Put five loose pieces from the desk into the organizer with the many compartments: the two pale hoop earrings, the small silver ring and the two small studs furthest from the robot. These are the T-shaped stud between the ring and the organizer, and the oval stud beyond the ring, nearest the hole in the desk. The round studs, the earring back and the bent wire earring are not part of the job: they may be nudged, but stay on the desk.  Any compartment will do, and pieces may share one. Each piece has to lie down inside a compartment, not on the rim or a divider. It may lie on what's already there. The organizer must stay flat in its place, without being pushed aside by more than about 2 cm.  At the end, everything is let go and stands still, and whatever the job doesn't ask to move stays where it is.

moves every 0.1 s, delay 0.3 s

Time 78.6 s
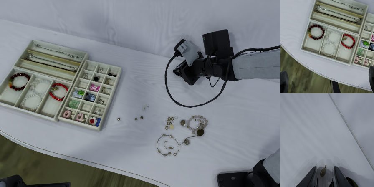C563 R535650352449575543565500576019 L411579315496590544600501507098

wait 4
R501502499
R501502499
R501502499
R501502499
R501502499
R501502499
R501502499
R501502499
R501502499
R501502499
R501502499
R501502499
R500502499
R500502499
R500502499
R501502499499500500495
R501501499499500500495
R501501499499500500494
R500501499500500499494
R501501499500500499495
R501501499500500499495
R502501499500501499495
R502501499500501499495
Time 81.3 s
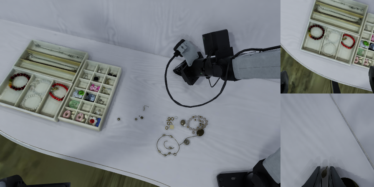C563 R535650352449575542564501576010 L411579315496590544600501507098

R502501500500501499495
R502501500
R502501500
R502501500500501499507
R502501500
R502501500
R502494500
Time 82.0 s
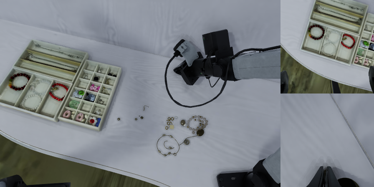C563 R535650352448575542564501577005 L411579315496590544600501507098

R502486500
R498474498
R493462497
R480451493500496499500
R466440492501493498500
R456442491501491498500
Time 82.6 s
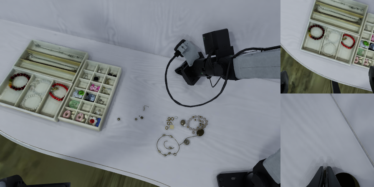C563 R536649350452578541566501575005 L411579315496590544600501507098

R455452486500491497500
R461466483498492497500
R462474481497493496500
R459478482497493496500
R458482484497493497500
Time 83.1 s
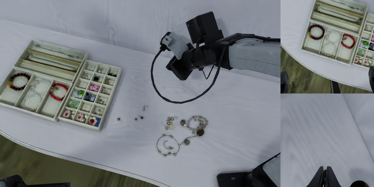C563 R524637346456583534558498581005 L411579315496590544600501507098

R457485483497493497500
R458486483496493497500
R458484484497493497500
R456483484497493498500
R456484482496493497500
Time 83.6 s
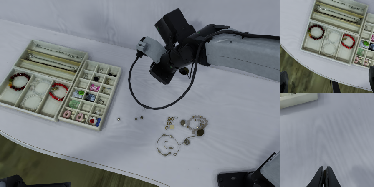C563 R510635338463590525549496587005 L411579315496590544600501507098

R457484482496494497500
R457485480496493497500
R458486478495493496500
R460486479495494497500
R460488478494493496500
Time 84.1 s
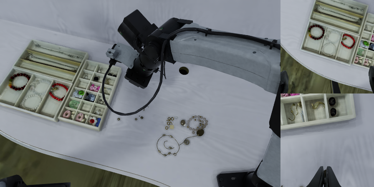C563 R494633332471594517539496592005 L411579315496590544600501507098

R463490477493493495500
R469491480494493496500
R476495481495496498500
R482497482496498499500
R482497486497499502500
